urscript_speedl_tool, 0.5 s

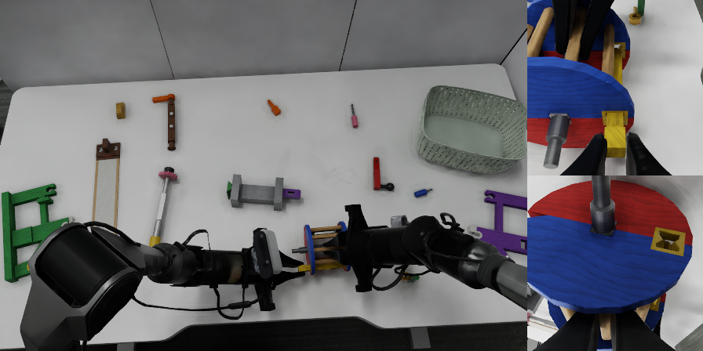R 110 778 224, -52 83 21, 9 30 -95, 6. L 45 814 195, 84 53 10, 10 3 -99, 11. Camera 861, -2 90 43, 100 2 0

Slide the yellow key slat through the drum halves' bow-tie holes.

speedl(in_tool([0.000, 0.000, 0.000, 0.00, 0.00, 0.00]), a=5) # right
rq_move(255) # right
speedl(in_tool([-0.003, -0.001, -0.002, 0.01, 0.04, 0.02]), a=5) # left
rq_move(255) # left
